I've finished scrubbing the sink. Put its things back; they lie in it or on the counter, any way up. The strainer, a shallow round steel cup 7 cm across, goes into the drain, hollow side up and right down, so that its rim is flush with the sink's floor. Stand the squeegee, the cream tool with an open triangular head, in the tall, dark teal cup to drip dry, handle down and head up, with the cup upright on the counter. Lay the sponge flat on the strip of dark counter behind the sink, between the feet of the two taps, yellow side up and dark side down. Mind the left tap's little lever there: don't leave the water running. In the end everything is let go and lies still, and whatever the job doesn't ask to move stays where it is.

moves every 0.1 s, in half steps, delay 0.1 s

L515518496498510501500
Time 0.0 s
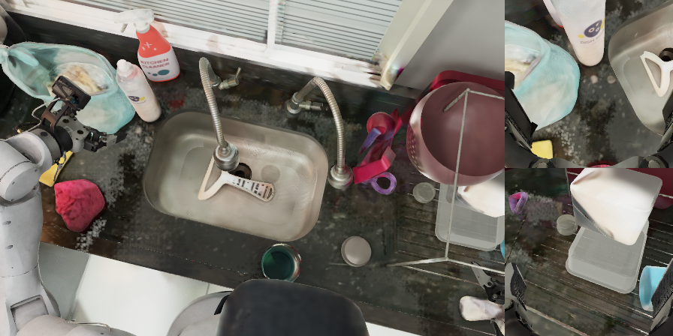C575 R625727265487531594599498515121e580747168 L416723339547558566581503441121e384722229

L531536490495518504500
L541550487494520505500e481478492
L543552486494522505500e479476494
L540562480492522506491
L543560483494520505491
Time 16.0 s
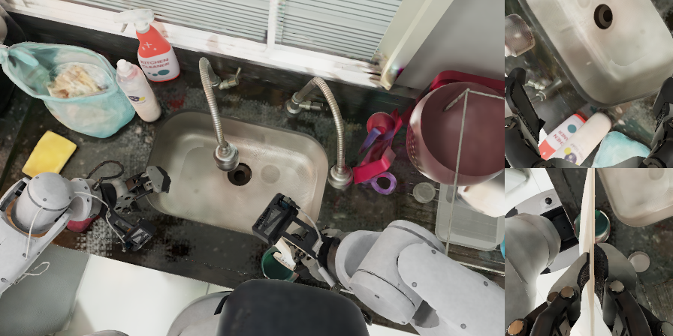C575 R515684262461590518558509581003e602628204 L444733297565573521439566456106e367675215

Re493492495
Re493492495
hold
hold
hold
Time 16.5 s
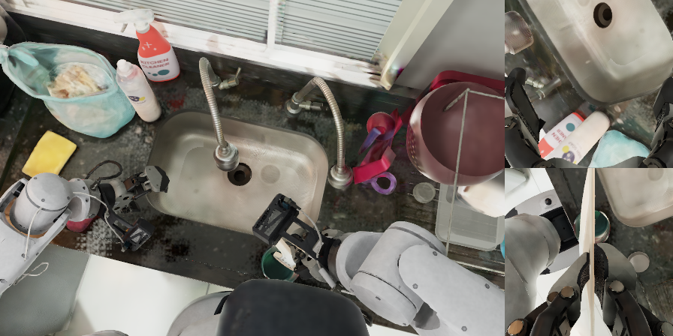C575 R514684263461590518558509581003e602628204 L443734297565573521440566455107e367675213

R498524504 L491504505497492500505
R499548508 L480506511495484497505
R501568502 L465514518494474492508
R502572499 L455518521492466491505
R502574496 L451520522490462490508
R502574496 L451518522490462490505
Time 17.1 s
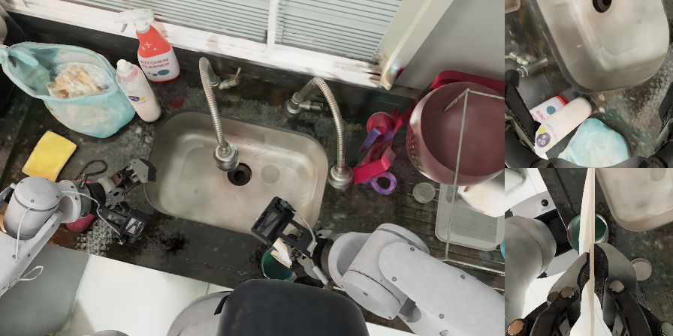C575 R514700264461590519558508581003e602630208 L434737302562570534459566437118e367675209

R501574494 L450516520490462490500
R501576494 L450516520490462490500e501486486
R501570494 L448516522488464492500e501484492
R501564494 L446518519487464493500
R501550494 L447514520487462493500
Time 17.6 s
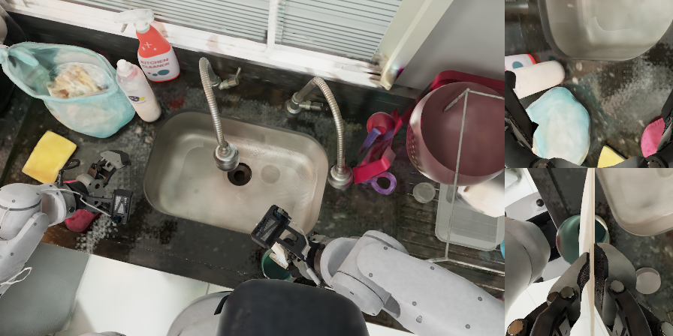C575 R514715264461590519558509581003e602632213 L422740307556569546486562423119e368674206

R501538494 L448516519485464491500
R500518497 L448512519485466491500
R502508499 L446512519485464494500
L448510519485464494500e499488511
L448510519484466493500e498484517
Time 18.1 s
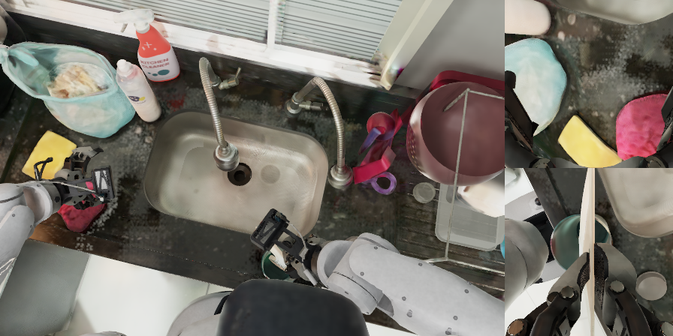C575 R514720263461590518558509581003e602633216 L409744312544573553518550415119e368674206

L446512519482468494500
L444512517481466495500
L446510519481466495500
L447508517481468492500
L446510516481468492500
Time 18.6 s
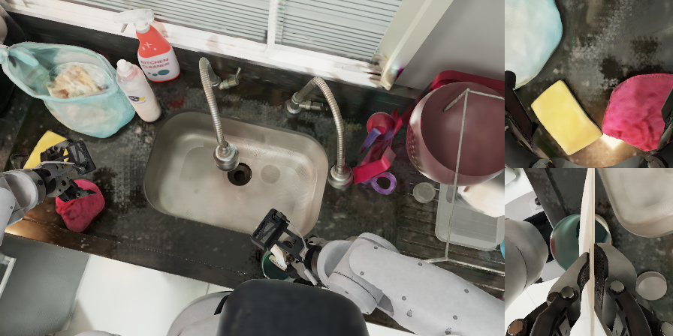C575 R514720263461590518558509581003e602633216 L393747317531580550550531419119e367672212

L444512517482468494500
L446514516481468495500
L446514516481466495500
L447516515482466494500
L448518512482468494500
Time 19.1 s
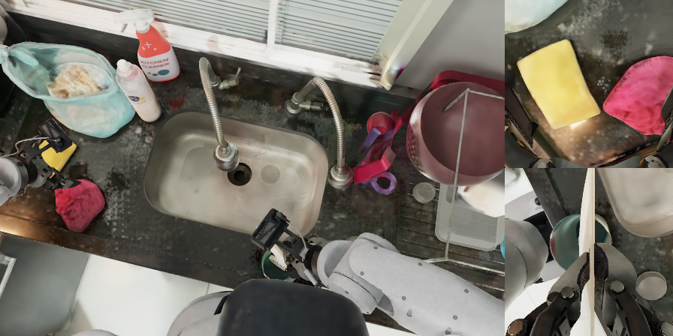C575 R514720263461590518558509581003e602633216 L380750320522587545572516432119e367673218

L468512508487482497500
L474510509490484498500
L471512508489480496500
L467512507487480497500
L482508507493488498500
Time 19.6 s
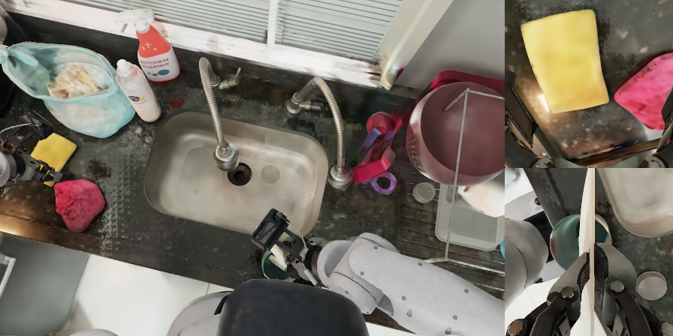C575 R514720263461590518558509581003e602633216 L371754322517591538584506447119e367674224

L487506506496490498500
L485506504494490499500
L484508503494490499500
L490506503494492499500
L488506502494492499500
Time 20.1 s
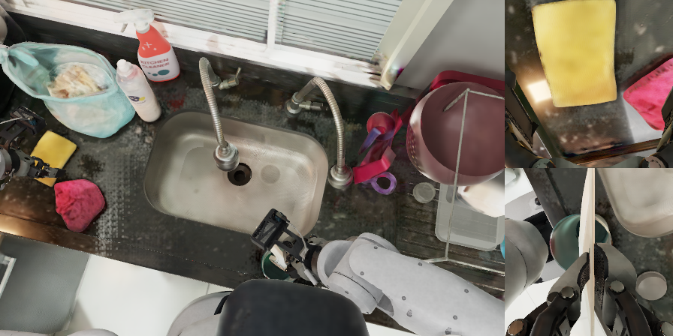C575 R514720263461590518558509581003e602633216 L367755322514593535589503454119e368674227

L490504503496494498500
L490504503496494498500
L493504504496494498500
L497504503
hold
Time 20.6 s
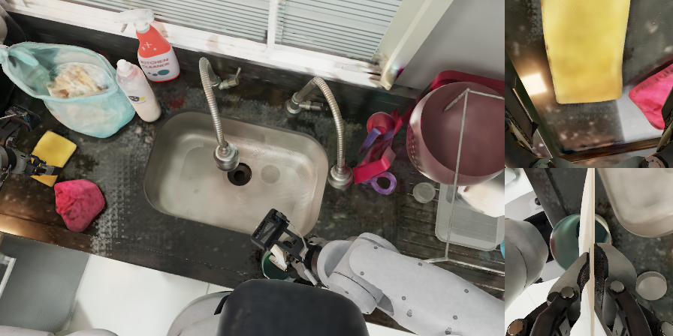C575 R514720263461590518558509581003e602633216 L365756323514593533591501458119e368675229

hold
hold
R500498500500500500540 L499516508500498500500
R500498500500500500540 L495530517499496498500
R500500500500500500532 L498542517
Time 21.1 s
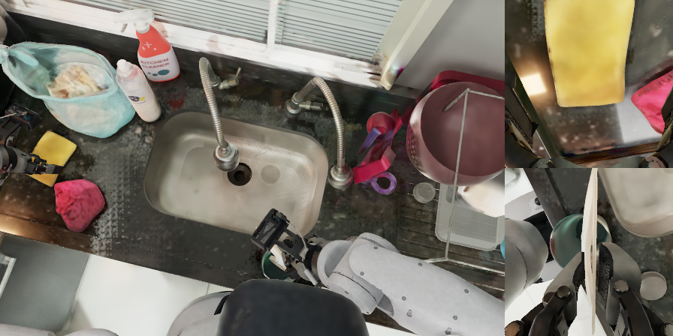C575 R514720263461590518558509581036e602633216 L365760325514593533592501460119e369676232

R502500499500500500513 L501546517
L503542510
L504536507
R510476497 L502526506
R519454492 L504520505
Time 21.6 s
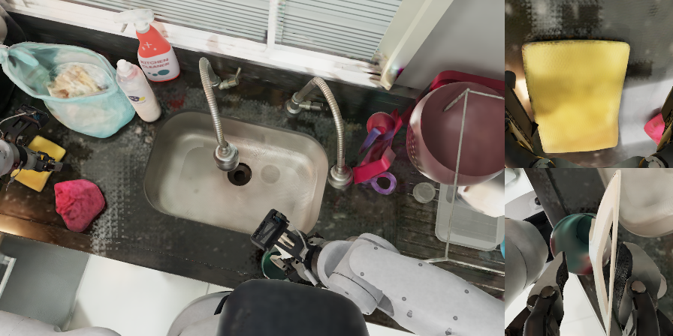C575 R515719262462591517558509581044e603633214 L365768328514593533592500460120e370678238

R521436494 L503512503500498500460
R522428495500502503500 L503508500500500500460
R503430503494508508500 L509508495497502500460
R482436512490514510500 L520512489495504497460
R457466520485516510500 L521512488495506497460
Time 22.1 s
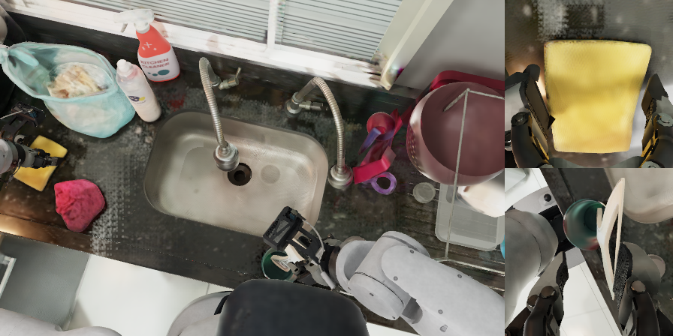C575 R517703261459590514562516577044e604632209 L362768330512593535593502463086e370678238

R439494524484516508500 L520514489495506497460
R433516526482514507505 L520492489496504498460
R434522523484512508505 L518468490496504498490
R434526523484512508500 L518444493500506497490
R434526523482512507500 L513430500506506498460
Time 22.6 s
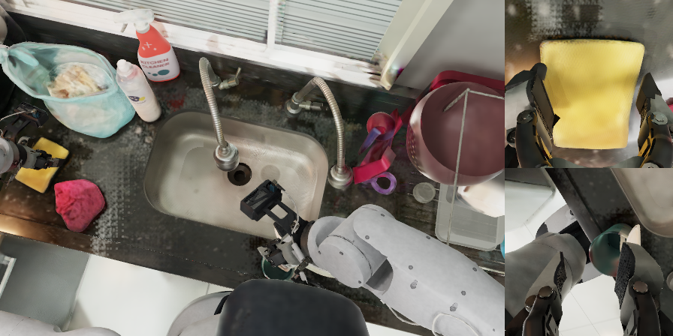C575 R501705267453588507570532564049e595630220 L366763327514594532592500460057e370677236

R434526523485512507500 L527430496512512496460
R432528522485512507500 L541434493515516493460
R500500500500500500500 L500500500500500500469
R500500500500500500500 L500500500500500500488
R491498505 L508496494
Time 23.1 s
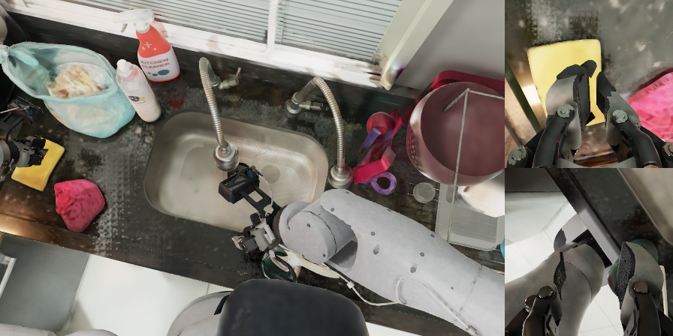C575 R492708271450586504572540556049e588631229 L369754326518592536589500455000e368675230

R490506503 L506488498
L504496502
L504496502
L501496502
hold
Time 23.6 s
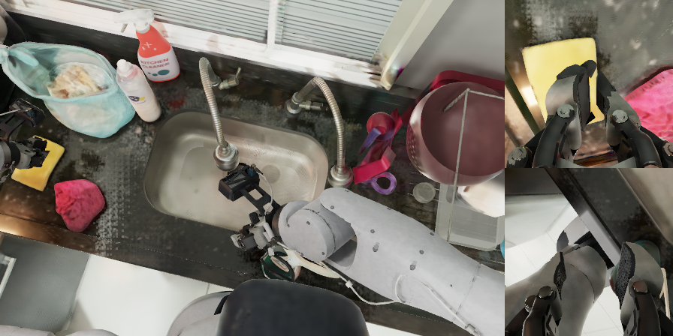C575 R492709271450586503573540556049e588631229 L370753326519591536589500454000e368675230

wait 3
L492504496496500501537
L482508494490498503537
L474512493488492504540
L471512493488490507540
L479508494491492505540
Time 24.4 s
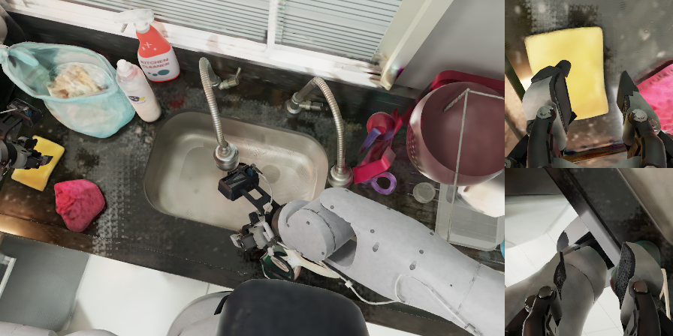C575 R492709271450586503573540556049e588631229 L365755324514594530591500458054e369676232

L485508494493492504540
L481510492493492504540
L481510492493492504530
L488508494494496502516
L491508495494496502505
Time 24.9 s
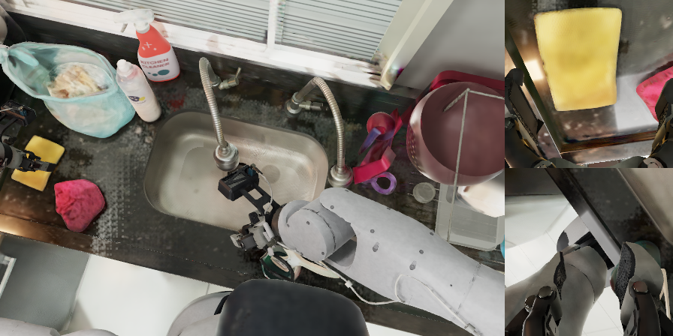C575 R492709271450586503573540556049e588631229 L361756323510596525593500463113e369676234

L488508494495496504500
L488508494495494504500
L487510493493494504500
L487510493493494504500
L491508495
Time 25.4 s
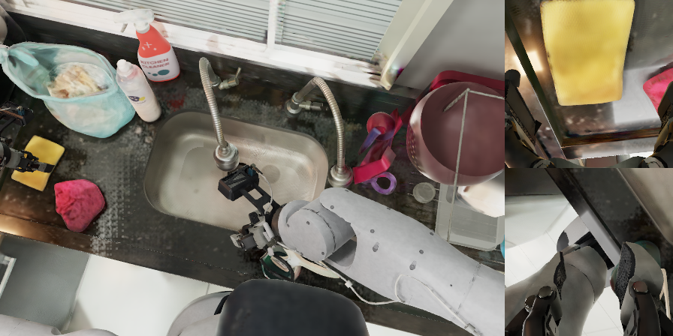C575 R492709271450586503573540556049e588631229 L359757322506598521594502466114e370676236

L496506495
L497504497
L497504497
L497504497
L499504498
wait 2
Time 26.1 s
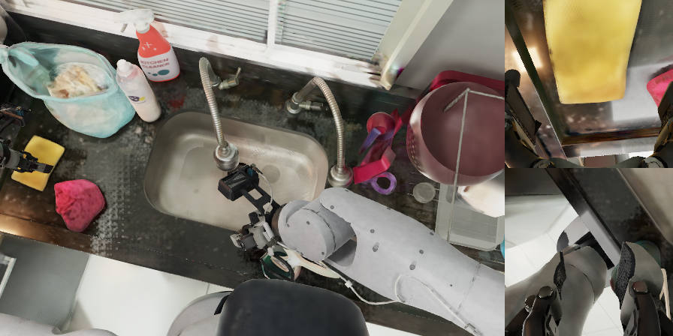C575 R491708272449586503573541555049e585632231 L358758322506598521594502467114e370677237

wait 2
R478504508494504502500 L499516498
R456510515488510502500 L497530500497500500500
R444516520490508503500 L497542500
R438516519491506505500 L499544506
R438518519489508506500 L500540503
R438518519491506508500 L501532502
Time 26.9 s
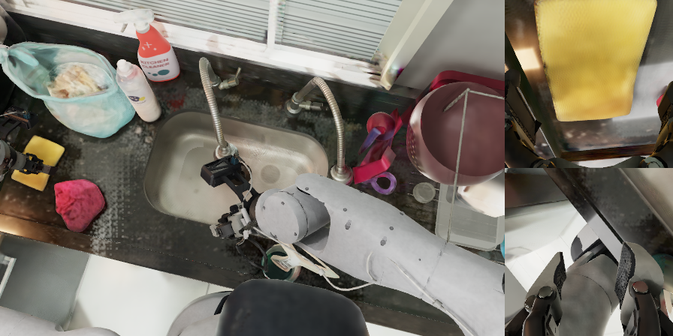C575 R478711276446584500575548546049e578634238 L358767323506598520595501467114e371678240

R440518521492506506500 L501524502
R438518519491508505500 L500518503
R447514515491506505500 L498510501500500500460
R456512513494504505500 L500504500500500500460
R469510510 L500502500500500500460
